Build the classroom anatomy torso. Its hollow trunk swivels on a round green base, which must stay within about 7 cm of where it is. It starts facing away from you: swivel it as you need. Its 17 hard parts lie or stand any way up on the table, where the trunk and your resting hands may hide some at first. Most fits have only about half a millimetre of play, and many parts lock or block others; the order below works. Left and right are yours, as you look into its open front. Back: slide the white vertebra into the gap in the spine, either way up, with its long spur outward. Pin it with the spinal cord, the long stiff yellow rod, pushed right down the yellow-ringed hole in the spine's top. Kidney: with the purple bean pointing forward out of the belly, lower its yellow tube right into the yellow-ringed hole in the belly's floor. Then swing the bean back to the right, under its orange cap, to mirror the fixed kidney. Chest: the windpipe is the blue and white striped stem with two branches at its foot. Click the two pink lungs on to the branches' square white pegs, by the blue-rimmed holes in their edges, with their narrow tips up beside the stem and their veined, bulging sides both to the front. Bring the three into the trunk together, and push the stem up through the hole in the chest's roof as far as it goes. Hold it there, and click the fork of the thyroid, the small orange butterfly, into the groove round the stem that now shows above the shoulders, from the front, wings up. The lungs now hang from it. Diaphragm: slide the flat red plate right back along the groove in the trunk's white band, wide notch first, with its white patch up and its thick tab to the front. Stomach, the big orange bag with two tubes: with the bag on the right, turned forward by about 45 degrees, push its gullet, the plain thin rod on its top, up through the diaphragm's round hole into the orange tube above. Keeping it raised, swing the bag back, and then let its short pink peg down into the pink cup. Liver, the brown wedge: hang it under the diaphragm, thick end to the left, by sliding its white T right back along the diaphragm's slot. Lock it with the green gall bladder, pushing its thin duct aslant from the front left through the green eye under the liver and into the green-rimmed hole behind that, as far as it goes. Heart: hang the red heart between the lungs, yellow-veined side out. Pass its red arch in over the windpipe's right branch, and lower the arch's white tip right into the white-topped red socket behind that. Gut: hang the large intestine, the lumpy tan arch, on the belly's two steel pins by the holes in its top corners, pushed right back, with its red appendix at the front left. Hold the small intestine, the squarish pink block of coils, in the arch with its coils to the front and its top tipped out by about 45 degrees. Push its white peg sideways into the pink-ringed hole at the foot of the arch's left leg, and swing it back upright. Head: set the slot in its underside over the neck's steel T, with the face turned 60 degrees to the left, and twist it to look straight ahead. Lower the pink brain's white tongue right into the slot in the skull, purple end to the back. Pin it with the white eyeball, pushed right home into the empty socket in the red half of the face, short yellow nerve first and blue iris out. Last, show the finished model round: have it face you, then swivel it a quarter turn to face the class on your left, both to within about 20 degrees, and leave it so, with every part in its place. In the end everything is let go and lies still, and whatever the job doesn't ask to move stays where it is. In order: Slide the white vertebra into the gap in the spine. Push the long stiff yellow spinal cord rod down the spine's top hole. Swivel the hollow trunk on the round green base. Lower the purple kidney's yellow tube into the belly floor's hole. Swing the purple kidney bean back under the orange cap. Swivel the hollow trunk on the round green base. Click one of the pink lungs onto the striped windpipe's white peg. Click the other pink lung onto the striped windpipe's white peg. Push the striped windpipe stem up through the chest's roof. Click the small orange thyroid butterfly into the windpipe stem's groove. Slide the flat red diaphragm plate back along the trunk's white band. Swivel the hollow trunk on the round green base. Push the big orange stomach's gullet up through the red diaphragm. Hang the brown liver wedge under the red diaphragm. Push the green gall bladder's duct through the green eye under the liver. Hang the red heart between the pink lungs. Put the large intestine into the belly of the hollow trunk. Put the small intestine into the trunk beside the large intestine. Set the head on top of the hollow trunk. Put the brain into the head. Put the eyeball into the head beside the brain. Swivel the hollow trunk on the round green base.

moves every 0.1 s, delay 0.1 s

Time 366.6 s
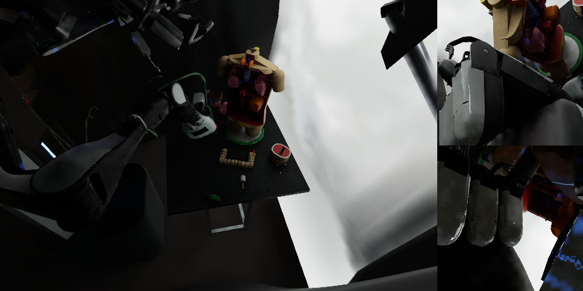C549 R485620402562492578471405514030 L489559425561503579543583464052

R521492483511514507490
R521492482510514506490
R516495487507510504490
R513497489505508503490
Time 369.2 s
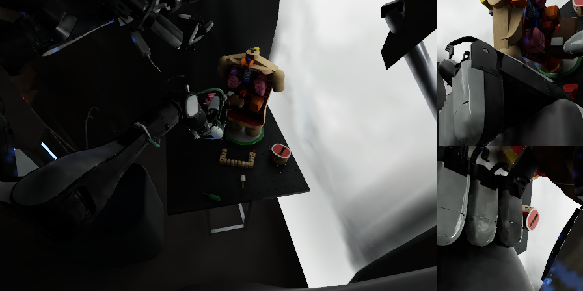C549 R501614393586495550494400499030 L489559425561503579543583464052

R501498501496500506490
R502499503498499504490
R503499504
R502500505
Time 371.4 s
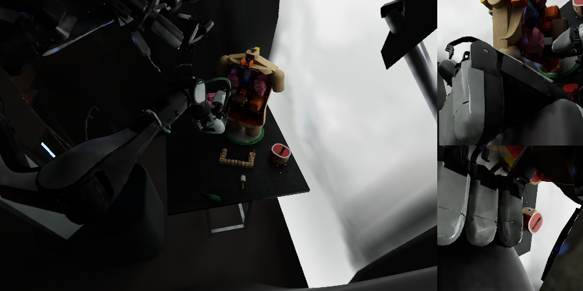C549 R503614398587503548501400504030 L489559425561503579543583464052

R503499505
R503498503
R503498502
R503498502
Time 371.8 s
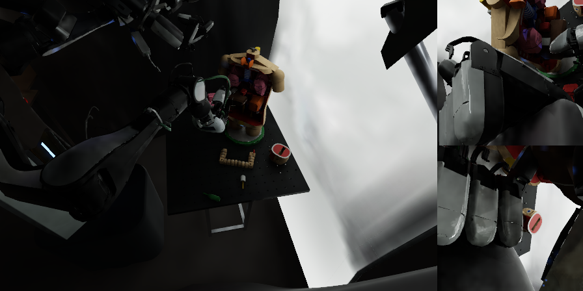C549 R504615399588503548501400505030 L489559425561503579543583464052

R502498502
R502499501
R502499501
hold
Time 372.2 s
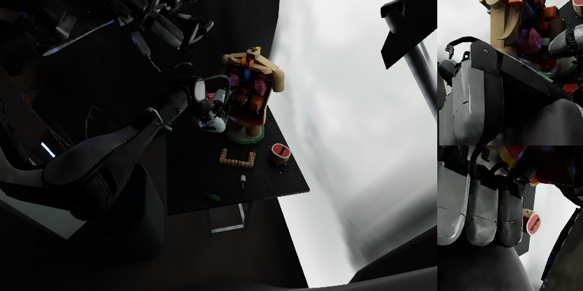C549 R504615399588502548500400505030 L489559425561503579543583464052

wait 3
R499499499500500501490
R498498498
R497498497
R496498498500500502490
R495497501500500503490
R495496501501500503490
R496497503
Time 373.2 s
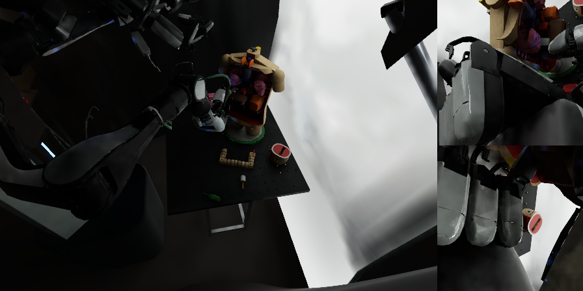C549 R504614399588504547502400505030 L489559425561503579543583464053

R497498504
R498497504
R499497503
R498498503500500501490
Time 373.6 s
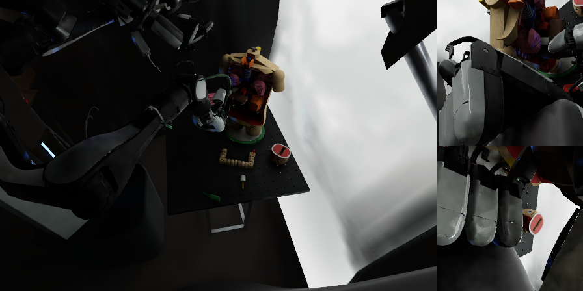C549 R504614399588504546503400504030 L489559425561503579543583464053

R499498504
R499498504
R499498504
R499497504
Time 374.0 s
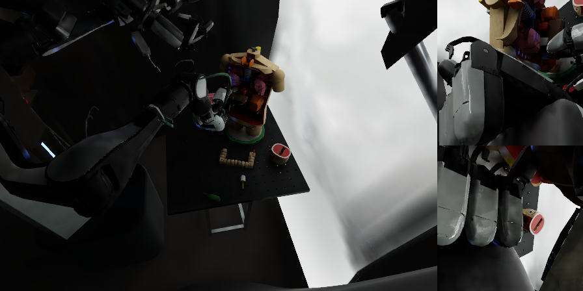C549 R504614400589505546504400505030 L489559425561503579543583464053

R499497503
R499498503
R499498503
R499498503
R498498502
R499498502
R499498502
R499498501
R499498501
R499499501
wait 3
R499499500
R498499499
R497499501
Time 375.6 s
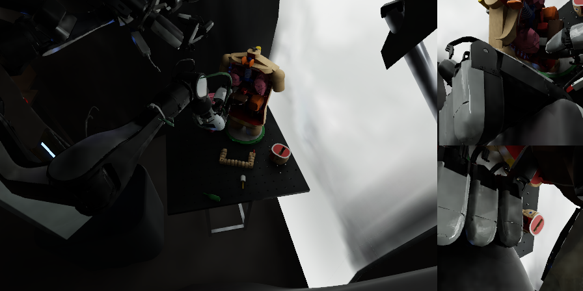C549 R504614400589506546504400505030 L489559425561503579543583464053

R497499502
R497499502
R497500503
R498499503
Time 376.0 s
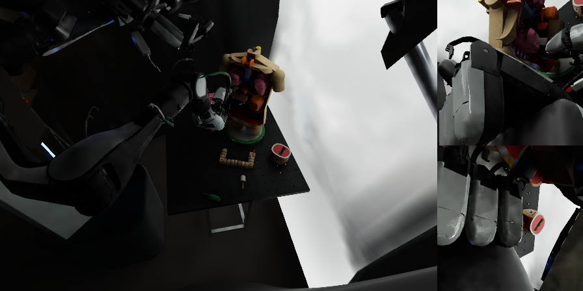C549 R504614400589506545504400504030 L489559425561503579543583464053

R499499503
R499499504
R499499504
R498499504
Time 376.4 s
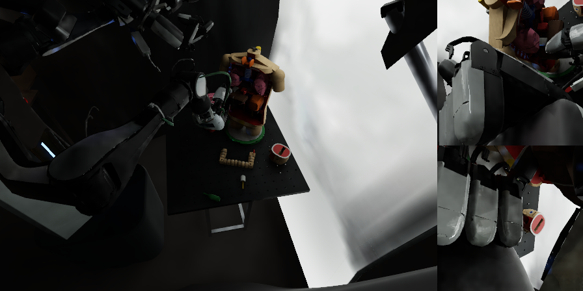C549 R504614400589506545504400504030 L489559425561503579543583464053

R498500504
R498500504
R498499503
R498499503
R499500502
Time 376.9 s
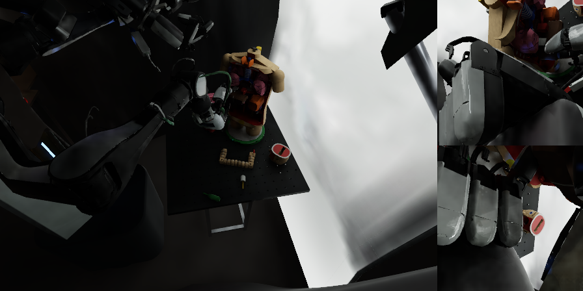C549 R504614401589506545504400505030 L489559425561503579543583464053

R499500502
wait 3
R498499500
R497499499500501501490
R497499498
R496499497500501503490
R496499497499502502490
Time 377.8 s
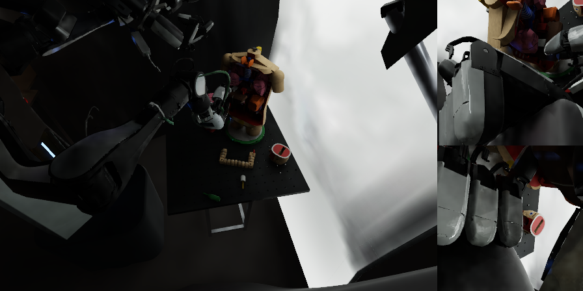C549 R504614401589506545504400504030 L489559425561503579543583464053

R497499498499503502490
R497499498
R498500498
R498500498
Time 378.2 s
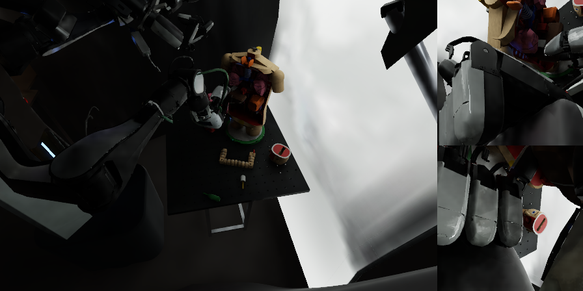C549 R503613401590507543506400504030 L489559425561503579543583464053

R498500497
R498500497
R499500498
R500501498
R500501498
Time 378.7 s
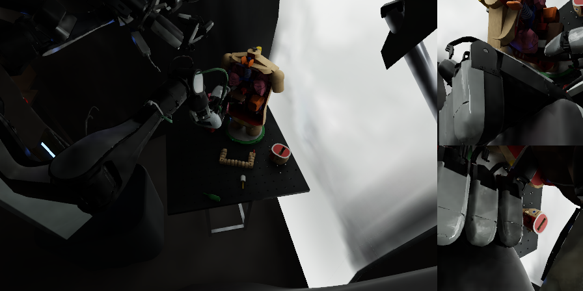C549 R503613401590507543506400505030 L489559425561503579543583464053

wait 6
R502501500
R502501500
R503501501
R503501501
R503501502
R503501503
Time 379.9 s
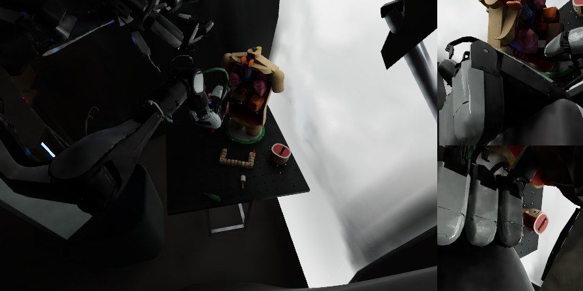C549 R502613401590508543507400505030 L489559425561503579543583464053

R504501503
R504501503
R505501503
R504500501
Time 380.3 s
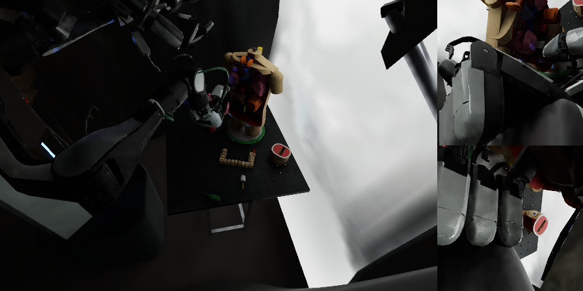C549 R503613402590508544507400505030 L489559425561503579543583464053

R504500500
R504501500
R504500500
R503500500
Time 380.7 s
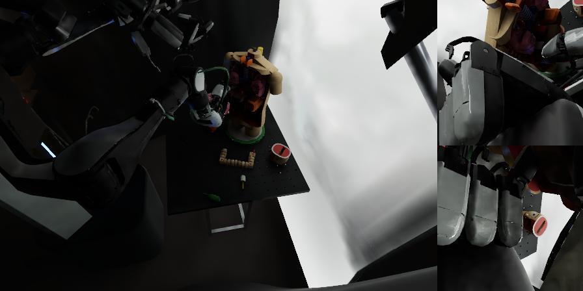C549 R503613403589508544507400505030 L489559425561503579543583464053

R503501499
R503500499
R503500498
R502500498
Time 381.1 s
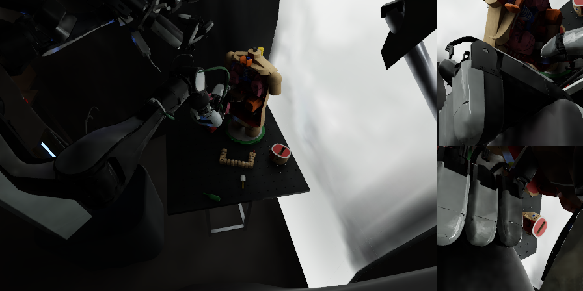C549 R503613403589508544507400505030 L489559425561503579543583464053

R502500498
R502500499
R502500499
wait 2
R498500500
R498500500
R498500501 L499494510499494496500
L497488520499488492500
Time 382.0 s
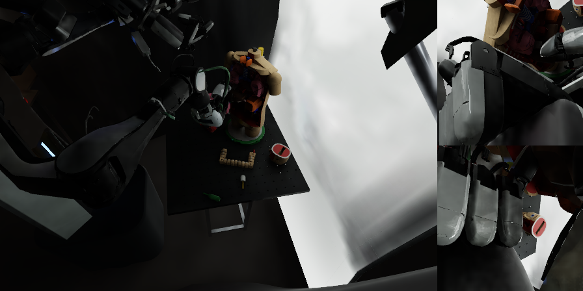C549 R503613403590508544506400505030 L489558426560503580544582464053

L496487524500485490500
L495490523499484491500
L495495522499485491500
L495496522500485491500
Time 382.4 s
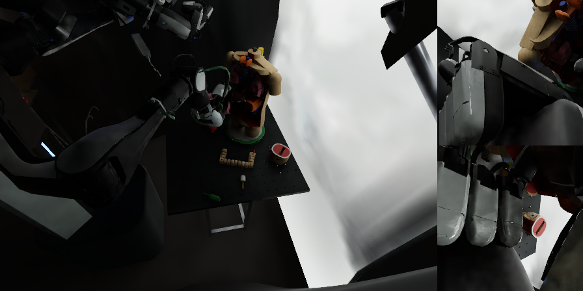C549 R503613403590508544506400505030 L487554436541499591561574474053

L494499522500485491500
L493501521499485491500
L493503519499485491500
L493504519499485491500
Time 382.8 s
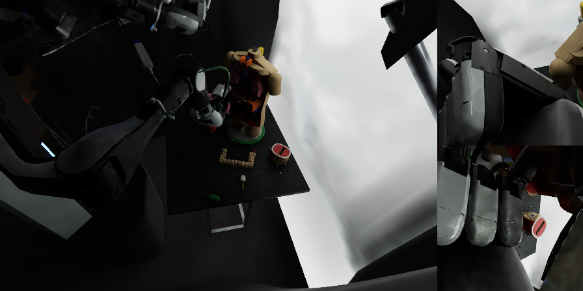C549 R503613403590508544506400505030 L484553445520497598576564487053

L493506518500486490500
L492507516500486489500
L492509515501487489500
L492510514501487488500
